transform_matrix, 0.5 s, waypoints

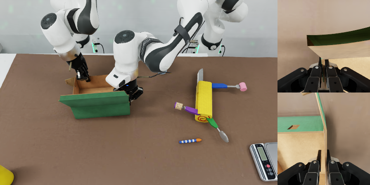R 386 -287 84, 0 23 -97, -100 -8 -2, 12. L 518 -83 79, 12 1 -99, 4 -100 -1, 7. Camera 1064 -33 896, -59 -1 -81, -1 100 0
right matrix: 0.084 -0.996 -0.004 0.386 -0.969 -0.082 0.231 -0.287 -0.231 -0.016 -0.973 0.084; gripper: 0.012
left matrix: 0.992 0.042 0.120 0.518 0.041 -0.999 0.011 -0.083 0.120 -0.006 -0.993 0.079; gripper: 0.007

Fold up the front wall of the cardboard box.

right matrix: 0.054 -0.993 -0.104 0.382 -0.977 -0.074 0.201 -0.291 -0.207 0.091 -0.974 0.085; gripper: 0.000
left matrix: 0.992 0.046 0.122 0.517 0.045 -0.999 0.009 -0.080 0.122 -0.004 -0.993 0.076; gripper: 0.040
